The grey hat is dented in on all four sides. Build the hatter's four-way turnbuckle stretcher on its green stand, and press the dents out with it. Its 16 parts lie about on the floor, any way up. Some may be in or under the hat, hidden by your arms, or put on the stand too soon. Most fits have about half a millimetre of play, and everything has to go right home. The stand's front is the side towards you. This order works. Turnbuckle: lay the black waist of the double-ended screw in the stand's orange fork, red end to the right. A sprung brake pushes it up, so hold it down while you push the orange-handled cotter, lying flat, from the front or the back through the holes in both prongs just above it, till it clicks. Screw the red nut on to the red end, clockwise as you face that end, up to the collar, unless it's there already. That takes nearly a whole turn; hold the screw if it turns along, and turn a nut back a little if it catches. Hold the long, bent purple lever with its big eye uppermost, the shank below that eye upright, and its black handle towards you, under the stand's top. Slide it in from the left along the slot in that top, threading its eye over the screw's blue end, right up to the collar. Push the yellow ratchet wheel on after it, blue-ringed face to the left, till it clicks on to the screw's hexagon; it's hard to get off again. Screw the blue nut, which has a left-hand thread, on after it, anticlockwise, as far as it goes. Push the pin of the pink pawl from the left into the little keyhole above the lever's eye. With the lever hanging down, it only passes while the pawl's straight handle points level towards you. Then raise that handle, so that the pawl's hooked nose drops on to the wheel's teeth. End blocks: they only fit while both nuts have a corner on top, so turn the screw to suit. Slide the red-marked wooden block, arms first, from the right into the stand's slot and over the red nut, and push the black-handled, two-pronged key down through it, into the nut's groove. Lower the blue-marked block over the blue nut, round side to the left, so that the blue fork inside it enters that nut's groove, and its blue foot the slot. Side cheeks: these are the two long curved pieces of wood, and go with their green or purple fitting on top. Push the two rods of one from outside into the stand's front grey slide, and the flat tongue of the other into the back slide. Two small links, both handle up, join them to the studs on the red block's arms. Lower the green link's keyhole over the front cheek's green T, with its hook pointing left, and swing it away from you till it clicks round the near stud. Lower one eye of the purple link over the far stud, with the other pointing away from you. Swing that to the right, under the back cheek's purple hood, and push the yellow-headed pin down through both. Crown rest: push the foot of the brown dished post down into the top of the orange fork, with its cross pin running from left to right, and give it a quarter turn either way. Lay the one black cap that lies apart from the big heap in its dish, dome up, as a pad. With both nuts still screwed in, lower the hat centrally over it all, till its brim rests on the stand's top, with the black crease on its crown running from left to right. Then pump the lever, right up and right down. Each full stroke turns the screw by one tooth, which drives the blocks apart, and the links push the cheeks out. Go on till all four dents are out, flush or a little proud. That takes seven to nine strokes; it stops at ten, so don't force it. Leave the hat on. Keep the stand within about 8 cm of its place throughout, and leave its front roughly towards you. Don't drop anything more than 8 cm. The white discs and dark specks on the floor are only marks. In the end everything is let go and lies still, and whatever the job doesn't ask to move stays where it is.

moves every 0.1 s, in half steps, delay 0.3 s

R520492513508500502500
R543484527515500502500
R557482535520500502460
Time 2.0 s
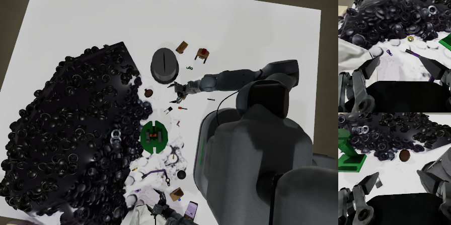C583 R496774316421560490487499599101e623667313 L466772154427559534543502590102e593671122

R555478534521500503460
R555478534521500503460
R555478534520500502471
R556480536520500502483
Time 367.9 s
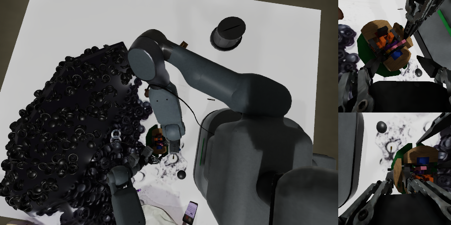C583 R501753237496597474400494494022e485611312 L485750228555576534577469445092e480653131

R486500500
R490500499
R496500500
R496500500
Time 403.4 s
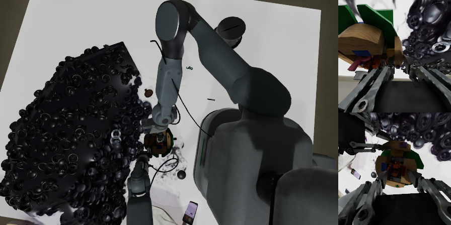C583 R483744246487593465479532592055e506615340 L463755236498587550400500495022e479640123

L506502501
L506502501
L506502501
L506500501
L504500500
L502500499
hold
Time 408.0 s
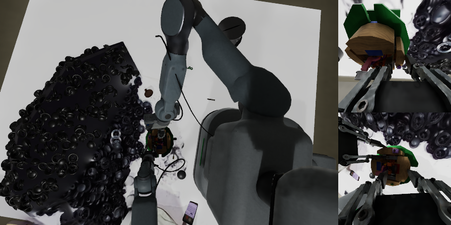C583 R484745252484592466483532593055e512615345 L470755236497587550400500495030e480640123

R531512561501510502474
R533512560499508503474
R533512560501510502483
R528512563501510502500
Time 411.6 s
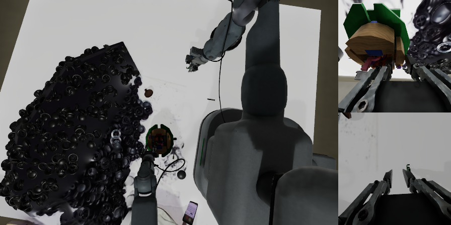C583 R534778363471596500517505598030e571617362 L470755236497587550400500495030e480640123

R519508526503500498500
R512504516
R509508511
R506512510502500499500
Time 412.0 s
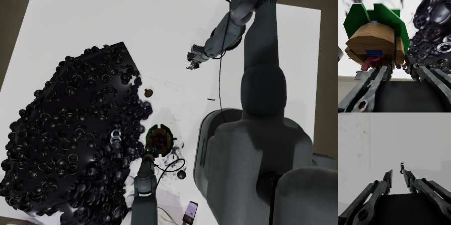C583 R537780369472596502517503599030e569618362 L470755236497587550400500495030e480640123

R509512511
R509512511
R507510512502500496500
R507510512
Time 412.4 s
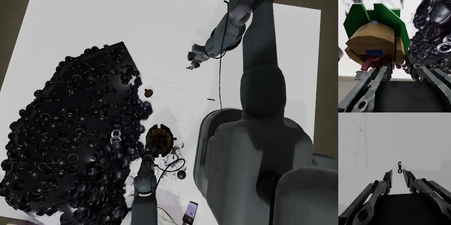C583 R538782371472596503517502599030e568619362 L470755236497587550400500495030e480640123

R505508511
R506506506
R505502504
hold
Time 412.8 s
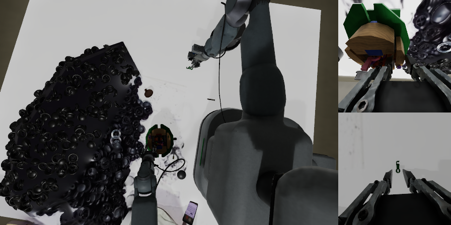C583 R539784373474596504517500599030e565621362 L470755236497587550400500495030e480640123

hold
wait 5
R496516500499500498487
R494530502499502498487
R497524502499500498491
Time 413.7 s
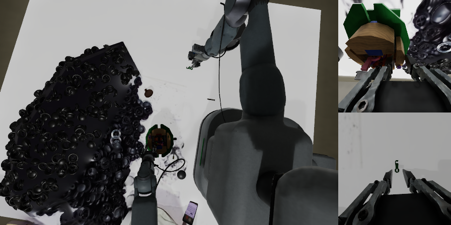C583 R540784373474597504517500599030e564622362 L470755236497587550400500495030e480640123

R500520504
R496522505
R493522500
R497512502
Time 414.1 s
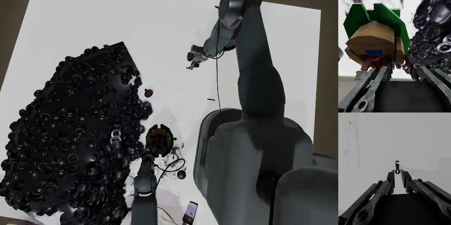C583 R539789373475597503518501598018e560625361 L470755236497587550400500495030e480640123

R498510504
R496512500
R494512499
R497510499
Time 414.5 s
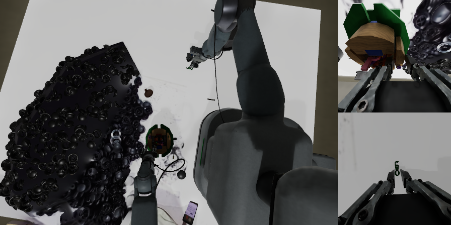C583 R539792374476597503517501598017e557629361 L470755236497587550400500495030e480640123

R497510502
R494512499
R494508499
R497502499498500501482
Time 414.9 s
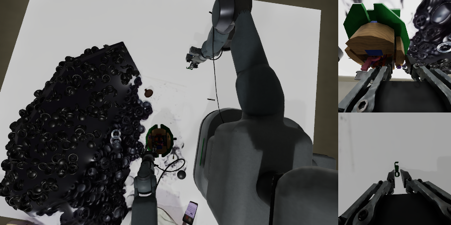C583 R538794374476597503517501598017e555631360 L470755236497587550400500495030e480640123

R500500500498500501482
R501500502500500500491
R500500500500500500493
R500500500500500500493
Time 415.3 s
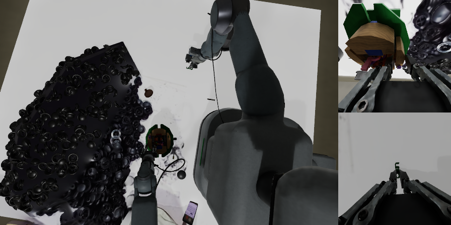C583 R538795374475597503517502598008e554632360 L470755236497587550400500495030e480640123

R500500500500500500493
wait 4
R498470497 L500494496
R498440494500498500493 L501486490
R496452493 L500488493
R486468464499490503493 L502484492
R479470440500480500493 L503476486
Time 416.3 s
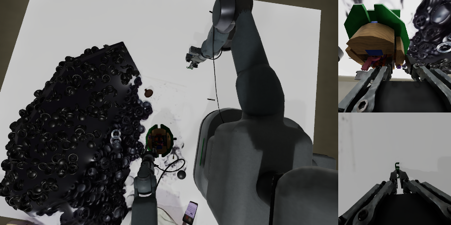C583 R538791374476597503516501599007e557629361 L470754236497587550400500494030e480639122

R484480456498488501493 L501482490
R480484453497488502493 L507484496503500493500
R484480444500480500493 L510482494505498490500e502480489
R478474428498478501493e533484500 L504484495508494490500e504482488
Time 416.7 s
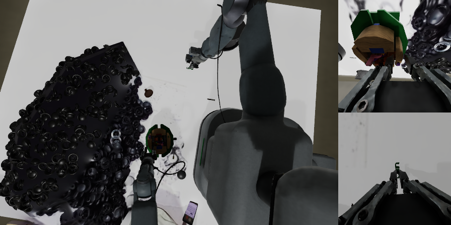C583 R536784368476597501508501600007e564621362 L470750234497587550400500494030e481637119

R475474426497478502493e535486499 L508492497507496489500
R477474430499478503493 L510498496506496487500
R477474430499476503493 L501498497505494490500
R476474428498476501493 L502498499505494490500
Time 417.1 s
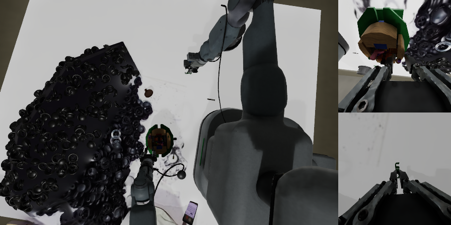C583 R533780358476597497493501600007e568618362 L472747233502584554401507493030e482634117

R472472430498478501493 L506498501506494487500
R471472428498478501493 L504498500506494487500
R474472429499476503493 L502498499507494489500
R472472430498476504493 L503498501507494489500
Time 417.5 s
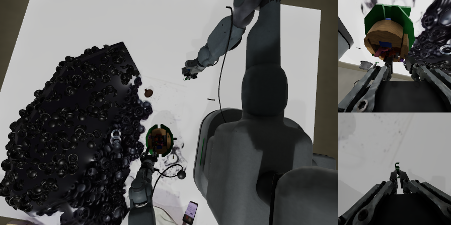C583 R529775344477597493476501597007e572616362 L474746234508581557402516490030e483634116

R477472430498476501493 L504500500507494489500
R475472431498476501493 L504500500507494489500
R473472427497476502493 L503500498506494487500
R474472429498476501493 L502498499507496489500
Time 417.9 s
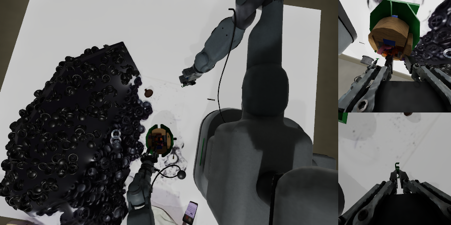C583 R525770332478597489459501591007e574615362 L475745234513577562404526488030e484635115

R475472426498476501493 L500498500505496490500
R475472426498476504493 L502500499504494488500
R476472428498476504493 L503498501507494489500
R477472430498476501493 L504500500507494489500
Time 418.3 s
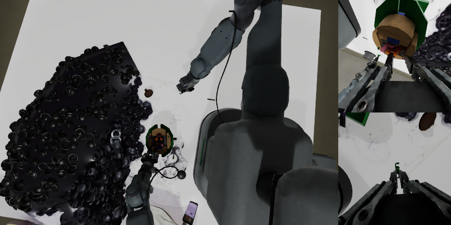C583 R521765319480597486444501583007e572615362 L477745235518573566407535487030e485636114

R474470429498474501493e479514501 L504500500506494487500
R476470428498474501493e478516499 L504498500507494489500
R480474427498476501493 L502498499507494489500
R480474427498476501493 L504500500506494487500
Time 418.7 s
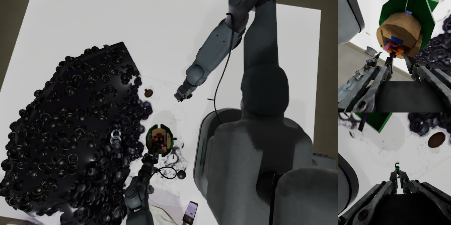C583 R517760306482597482430501572007e567617362 L479744235522568570411543486030e486637114

R480472427498474501493 L503500501507494489500
R478470428498474501493 L504500500507496489500
R478470428498476501493 L504500500505496490500
R478472431498476501493 L501498502505494490500
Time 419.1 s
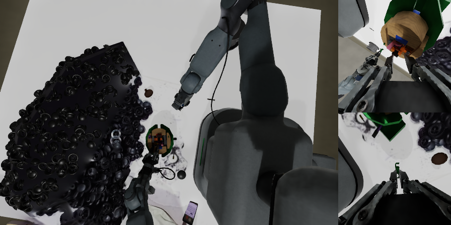C583 R513755292486597479419501558007e560619362 L480743235525562574416552485030e487639113

R478472431498474501493 L505496504506494487500
R478472431499474503493 L506500501506494487500
R478470431499474503493 L504500502507496489500
R481470432498474501493e412488473 L506498501507496489500
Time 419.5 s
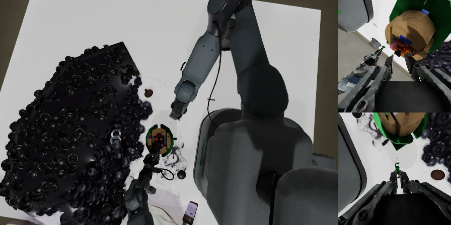C583 R510750279490597477410501543007e549622360 L482742236528556578421560485030e488640113

R479472433498476501493e403476467 L503498501507494489500e511518498
R478474436499474503493 L504500502507494489500e511518498
R479474437499474503493 L504500500506494487500
R481474436500476500493e410468448 L503500501507494489500
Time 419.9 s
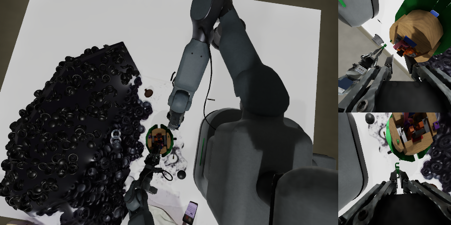C583 R506745265494597475404501526007e533622356 L483742236530549582427567486030e489643113

R478476443500476500493e413464444 L504500502505496490500
R484484467501484502493 L503502501503498493500
R488490474501488502493 L501498502503498493500
R490492466500488500493e447468453 L501498502505496492500
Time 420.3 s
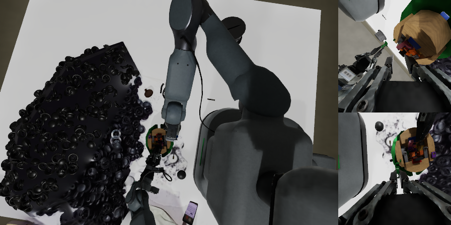C583 R502740252498596474400501509007e515617347 L485741237531543585434574487030e490645113

R485490465498488501493e442458446 L501500502503496493500
R483494480502488503493 L502502499
R492506491503494501493 L501498502502498496500
R497512495 L501498502504498495500
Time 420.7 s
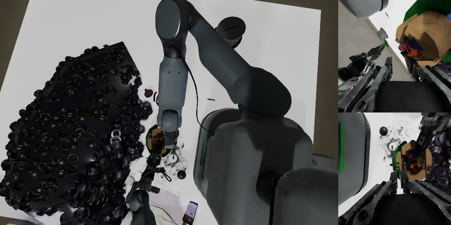C583 R500737244501596473400501499007e505613339 L486741237531539587438577488030e491647114

R499516498e474476467
R501514497e469466458 L498500501502498496500
R496514505 L499498503
R497514502 L500502500502498496500
